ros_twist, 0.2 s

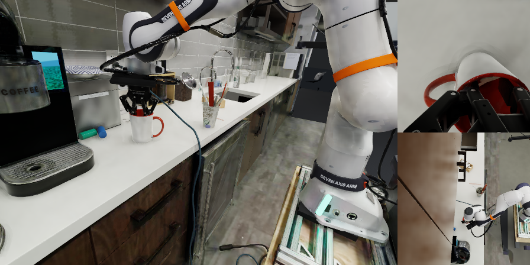R 631 168 289, -1 0 -100, 83 55 -1, 31. Camera 91 629 554, 47 -78 -40, -83 -55 9

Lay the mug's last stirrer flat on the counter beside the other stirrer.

twist: {linear: {x: 0.000, y: 0.000, z: 0.000}, angular: {x: 0.00, y: 0.00, z: 0.00}}
gripper: {position: 0.031}
